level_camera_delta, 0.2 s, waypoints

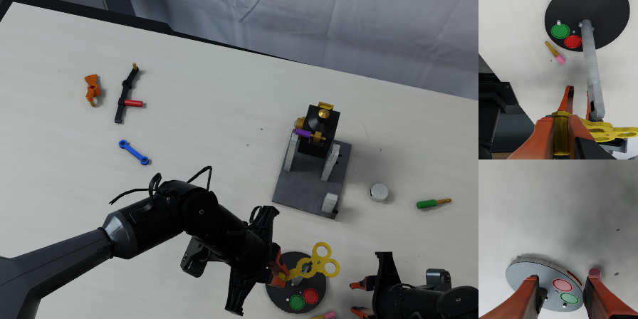R 212 831 122, -41 88 25, 2 28 -96, 35. L 60 725 140, 58 79 -23, 36 1 93, 11. Camera 895, 0 91 42, 100 0 0

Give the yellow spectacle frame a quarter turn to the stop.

R484493499490513520501 L500500500500500500489
